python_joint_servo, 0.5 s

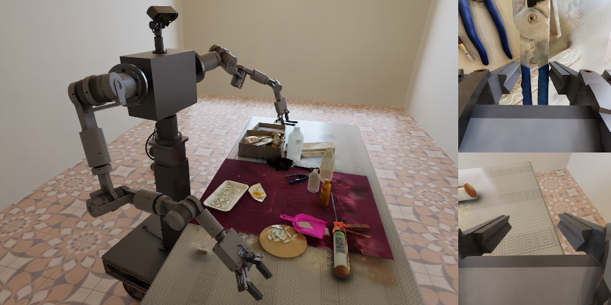R joints 107 -83 -65 -80 12 52 -9, 743 -457 133, 74 -1 -67, 1 -100 3, 74. L joints 110 43 -110 -44 -62 42 -128, 338 1101 117, 21 32 -92, 28 88 37, 48. Torso joints 91. Base. Camera 928 -1076 910, -40 80 -44, 89 45 0
right.servo_j([1.867, -1.457, -1.141, -1.397, 0.217, 0.899, -0.158])
right.gripper.move(0.074)
left.servo_j([1.928, 0.746, -1.914, -0.769, -1.077, 0.738, -2.230])
left.gripper.move(0.048)
torso.move(0.091)
base.move(0.000, 0.000, 0.000)

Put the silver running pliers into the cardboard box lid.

left.servo_j([2.001, 0.804, -1.998, -0.670, -1.060, 0.742, -2.275])
left.gripper.move(0.003)
base.move(0.000, 0.000, 0.005)
